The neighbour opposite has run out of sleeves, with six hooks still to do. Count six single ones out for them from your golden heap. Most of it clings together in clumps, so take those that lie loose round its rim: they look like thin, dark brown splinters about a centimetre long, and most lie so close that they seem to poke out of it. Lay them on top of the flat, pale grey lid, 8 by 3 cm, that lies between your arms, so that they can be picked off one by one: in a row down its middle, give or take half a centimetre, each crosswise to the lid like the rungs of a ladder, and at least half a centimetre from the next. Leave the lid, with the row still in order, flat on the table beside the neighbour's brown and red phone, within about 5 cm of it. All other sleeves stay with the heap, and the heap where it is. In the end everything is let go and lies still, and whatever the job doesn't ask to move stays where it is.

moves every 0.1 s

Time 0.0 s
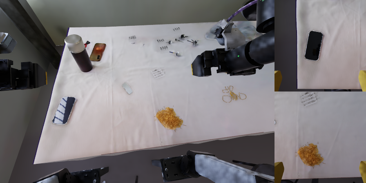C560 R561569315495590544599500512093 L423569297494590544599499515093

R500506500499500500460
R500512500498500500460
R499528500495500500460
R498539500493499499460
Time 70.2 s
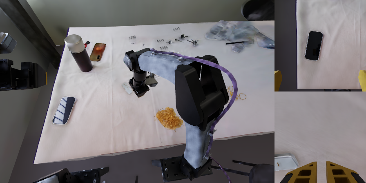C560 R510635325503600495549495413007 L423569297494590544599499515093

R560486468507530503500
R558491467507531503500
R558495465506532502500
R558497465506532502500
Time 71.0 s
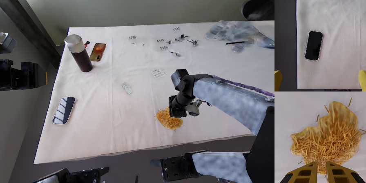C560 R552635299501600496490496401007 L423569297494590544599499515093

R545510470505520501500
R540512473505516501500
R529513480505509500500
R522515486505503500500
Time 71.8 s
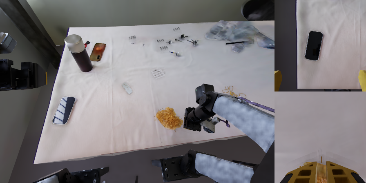C560 R568641289500600497472497404007 L423569297494590544599499515093

R500502500504500500500
R500502499504500500500
R500502498503500500500
R500502498503500500500
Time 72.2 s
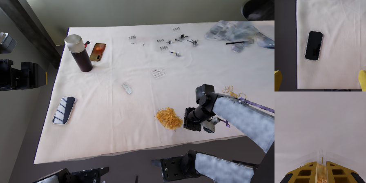C560 R568641289500600497472497404007 L423569297494590544599499515093

R500501499503500500500
hold
hold
hold
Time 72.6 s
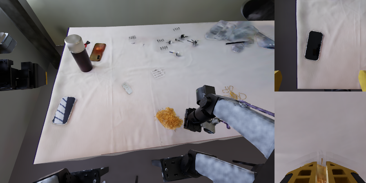C560 R568641289500600500472500404007 L423569297494590544599499515093

hold
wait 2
R498503500
R498506500
R498507500
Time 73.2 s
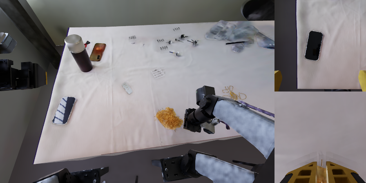C560 R568642289500600500472500404007 L423569297494590544599499515093

R498507500
R498507501
R498508500
R498507500
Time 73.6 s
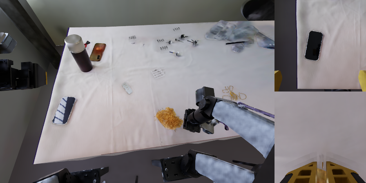C560 R568643289501600502472502404007 L423569297494590544599499515093

R498506499
R498504500
R498504499
R498504498
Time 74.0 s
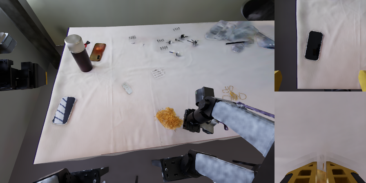C560 R568644289501600502472502404007 L423569297494590544599499515093

R498504498
R498503499
R498502499
R498501499
hold
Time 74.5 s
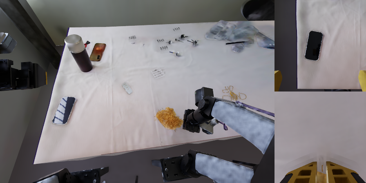C560 R568644289500600501472501404007 L423569297494590544599499515093

R500501499499501500493
R500501499499501500493
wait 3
R500494501
R500488501
R500481501
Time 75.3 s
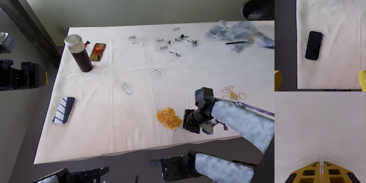C560 R568644288500600500472500404000 L423569297494590544599499515093

R500474501
R494470508501499500500
R487470512
R468473522501493500500
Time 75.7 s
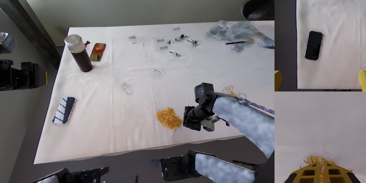C560 R565639291500600500475500403000 L423569297494590544599499515093

R454475530500488500500
R445480538500484500500
R443484540499483500500
R442487540500481500500
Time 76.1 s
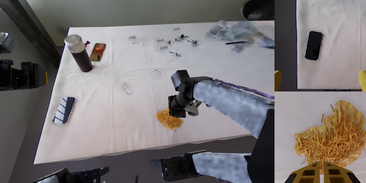C560 R547635303500600500498500400000 L423569297494590544599499515093

R442488540500480500500
R442489540500478500500
R442490540500476500500
R442492539499475500500
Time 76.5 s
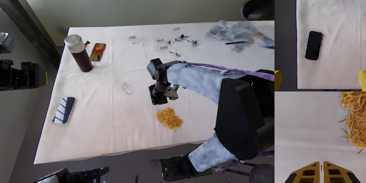C560 R526635318500600501522501402000 L423569297494590544599499515093

R442494537499473499500
R446496534499475499500
R449497531498476499500
R456498525498479498500
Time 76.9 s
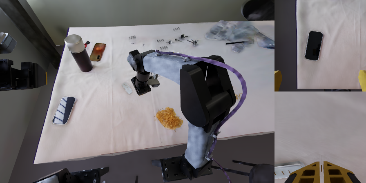C560 R507637332499600502544503410001 L423569297494590544599499515093

R461500522497482498500
R471502513497487498500
R478503509497491498500
R489502501497494498500
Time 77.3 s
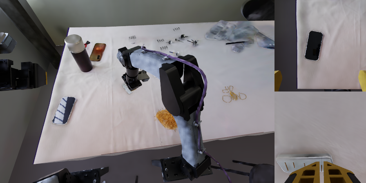C560 R497640338499600502554502416001 L423569297494590544599499515093

R493500499498496498500
R497497497498497498500
R497494497498497499500
R497493498499497499500
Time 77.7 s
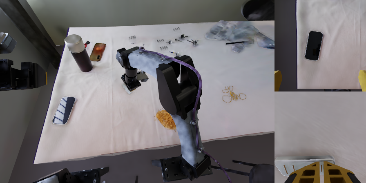C560 R497642338500600500555501416001 L423569297494590544599499515093

R497493497499497499500
R497493498
R497493498
R497494498
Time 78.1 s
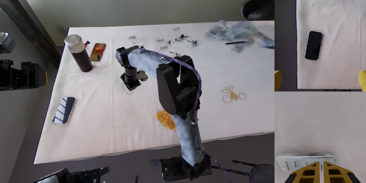C560 R496640338500600500556501417001 L423569297494590544599499515093

R499498497
R500500497
hold
hold
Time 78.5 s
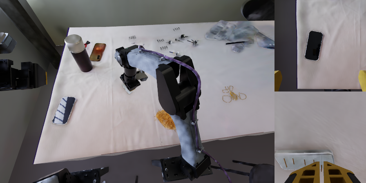C560 R496640337501600499557499418001 L423569297494590544599499515093

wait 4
R499502501
R499504501
R499506501
R499507501
R499507502
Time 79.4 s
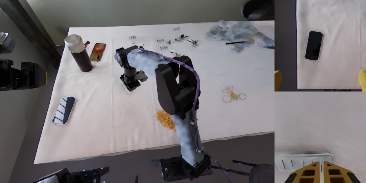C560 R496641337501600499557498418001 L423569297494590544599499515093

R499507502
R499507502
R499506502
R499505502
R499505502
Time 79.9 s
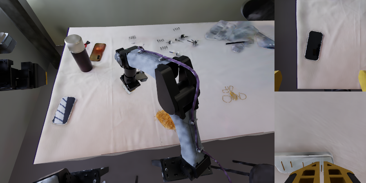C560 R496641337501600499557498418001 L423569297494590544599499515093

R499505502
R499505501
R501505499
R501504499
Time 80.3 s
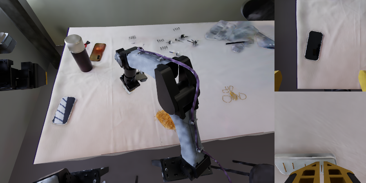C560 R496642338500600500557499418001 L423569297494590544599499515093

R501502499
hold
hold
R500499500500500500514
R500499501500500500507
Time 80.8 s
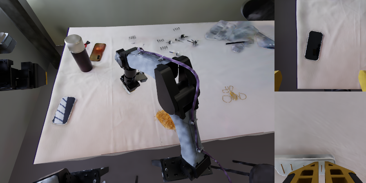C560 R496642338500600499557499418006 L423569297494590544599499515093

R499493502501500501500
R498487503503500502500
R497478504504500503500
R496470506506500504500
R498467504506500504500
R499464502506499504500
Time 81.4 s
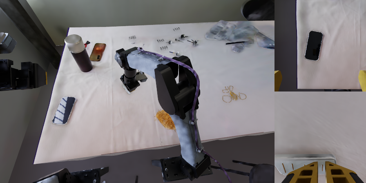C560 R495642338500600500557500418005 L423569297494590544599499515093

R505462495505490504500
R512463487504480503500
R518468480503469503500
R520472480503463503500
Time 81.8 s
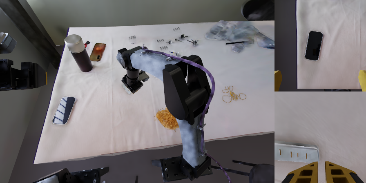C560 R499637332500600499572499430005 L423569297494590544599499515093

R519475481503457504500
R519477483504454504500
R520480483504451504500
R521481483504449504500
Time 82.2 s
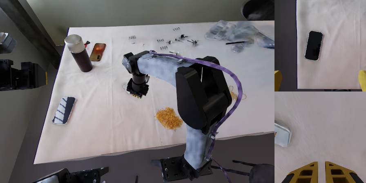C560 R507636323501600496595498468005 L423569297494590544599499515093

R520482484504447504500
R520484484505446504500
R520486484505445504500
R520487484506445504500
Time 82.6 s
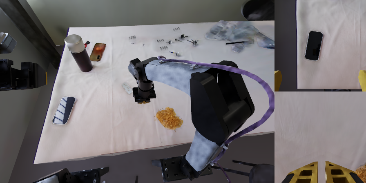C560 R514636314502600494598499519005 L423569297494590544599499515093

R520488486506446504500
R520490486506446504500
R520492487506448504500
R520494487507450504500
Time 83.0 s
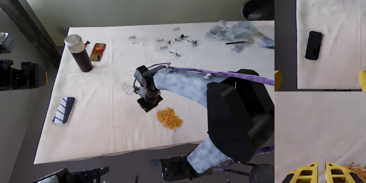C560 R521638305502600493576503565005 L423569297494590544599499515093

R519496489507455504500
R517497492507459504500
R514499496507465504500
R512501498507471503500
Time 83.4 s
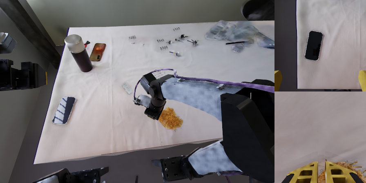C560 R527641299502600493546505589005 L423569297494590544599499515093

R509501502507481503500
R505500505507488503500
R503497509508494502500
R501494510507497502500
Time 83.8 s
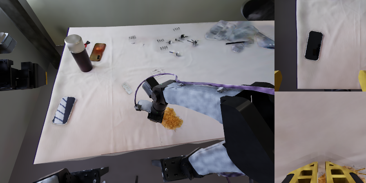C560 R528644297502600494534505594005 L423569297494590544599499515093

R501492510507499502500
R501491510506500502500
R501491509506500501500
R502490508505500501500
